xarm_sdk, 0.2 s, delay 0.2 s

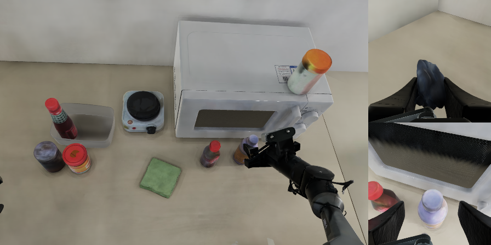R 325 -308 157, 72 25 -65, 31 -95 -3, 69. L 234 463 139, 70 50 -50, 58 -81 0, 28. Camera 0 -4 881, 48 -11 -87, -5 -99 10
right.set_servo_cartesian([325.4, -307.8, 157.4, -177.6, -49.4, 16.4])
right.set_gripper_position(591)
left.set_servo_cartesian([234.4, 463.5, 139.3, 179.8, -59.7, 35.9])
left.set_gripper_position(242)

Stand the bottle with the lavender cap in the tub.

right.set_servo_cartesian([343.8, -303.8, 144.7, -179.5, -49.8, 18.1])
left.set_servo_cartesian([234.4, 463.4, 139.3, 179.8, -59.7, 35.9])
left.set_gripper_position(0)
